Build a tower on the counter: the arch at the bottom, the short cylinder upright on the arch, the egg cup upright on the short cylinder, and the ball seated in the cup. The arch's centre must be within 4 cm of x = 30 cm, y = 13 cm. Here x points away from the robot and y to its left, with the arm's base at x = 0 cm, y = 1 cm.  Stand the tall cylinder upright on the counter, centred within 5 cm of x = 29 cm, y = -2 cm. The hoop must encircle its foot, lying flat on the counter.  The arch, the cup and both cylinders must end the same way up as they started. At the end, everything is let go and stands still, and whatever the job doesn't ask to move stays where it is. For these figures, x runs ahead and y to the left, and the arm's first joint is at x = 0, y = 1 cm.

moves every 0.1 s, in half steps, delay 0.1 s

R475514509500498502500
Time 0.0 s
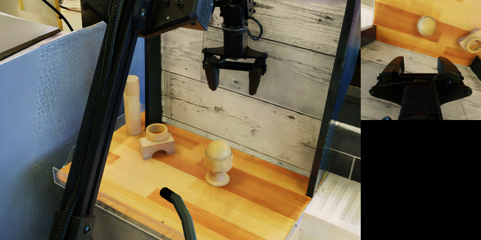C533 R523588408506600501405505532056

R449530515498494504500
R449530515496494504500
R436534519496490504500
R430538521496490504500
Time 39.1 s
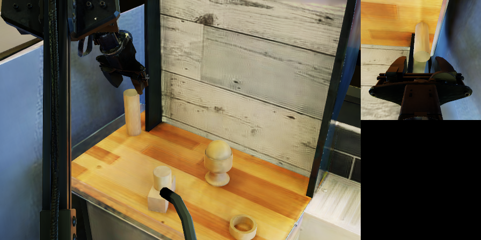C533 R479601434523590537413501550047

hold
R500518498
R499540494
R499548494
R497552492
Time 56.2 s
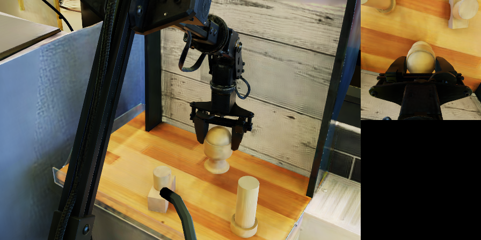C533 R517608398500600499406501535048

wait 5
R475490491500496500490
R450480481500492498490
R435468473502490498490
R429464473502488498490
R437464478502488498490
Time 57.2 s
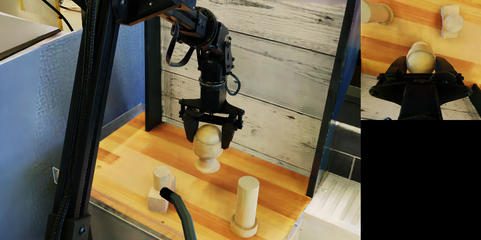C533 R511603394501600498406501534048

R437468478502488500490
R439474474502490500490
R441476476502490498490
R461484488502492498490
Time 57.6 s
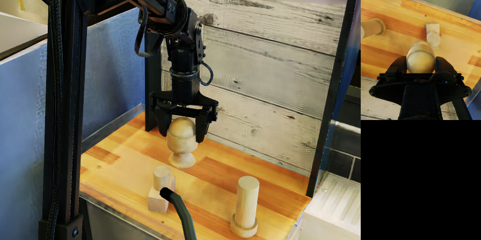C533 R501597389501600499405501530048

R469498489502492500490
R468508485500494500490
R475508489
R481512496
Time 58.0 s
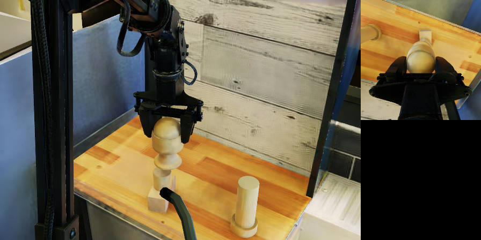C533 R497596387501600500404501528048

R488520497
R489524495498496500490
R491524495496496500490
R491524495496496500490
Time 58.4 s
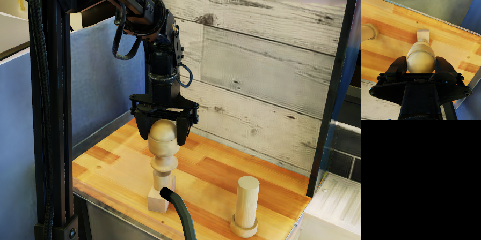C533 R496597387502600502404501528048

R491524495
R489528495494496501490
R489524495494496501490
R491516495
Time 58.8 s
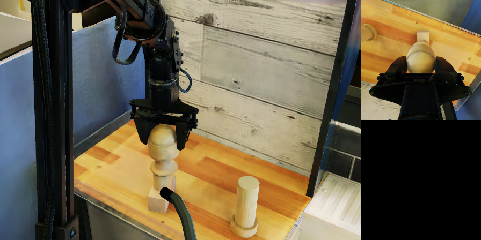C533 R495599387502600501404501528048

R494510497
R494510497
R493510495
R494510497
R494508497
